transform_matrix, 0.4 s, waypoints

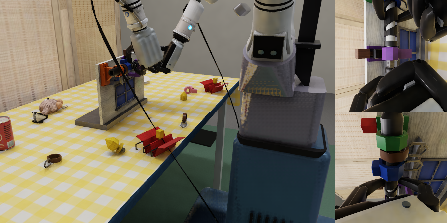R 429 -48 195, 96 29 -3, -3 0 -100, 21, tips -7 78 132, -5 122 139, -14 89 85, -32 88 81, -51 93 79. L 424 53 194, 76 -24 -60, -63 -1 -78, 22, tips 13 73 133, 16 119 139, 20 86 84, 37 87 77, 55 94 72. Camera -49 878 391, 36 -86 -35, -92 -39 0
right matrix: 0.287 -0.034 0.957 0.429 -0.958 0.001 0.287 -0.048 -0.011 -0.999 -0.032 0.195; gripper: 0.021; thumb: -0.007 0.078 0.132; index: -0.005 0.122 0.139; middle: -0.014 0.089 0.085; ring: -0.032 0.088 0.081; little: -0.051 0.093 0.079
left matrix: -0.180 -0.625 0.759 0.424 -0.970 -0.014 -0.241 0.053 0.162 -0.780 -0.604 0.194; gripper: 0.022; thumb: 0.013 0.073 0.133; index: 0.016 0.119 0.139; middle: 0.020 0.086 0.084; ring: 0.037 0.087 0.077; little: 0.055 0.094 0.072

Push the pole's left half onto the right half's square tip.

right matrix: 0.288 0.056 0.956 0.428 -0.958 0.006 0.288 -0.045 0.011 -0.998 0.055 0.195; gripper: 0.000; thumb: -0.007 0.077 0.132
left matrix: -0.162 -0.694 0.702 0.423 -0.969 -0.021 -0.245 0.050 0.185 -0.720 -0.669 0.194; gripper: 0.000; little: 0.056 0.094 0.073
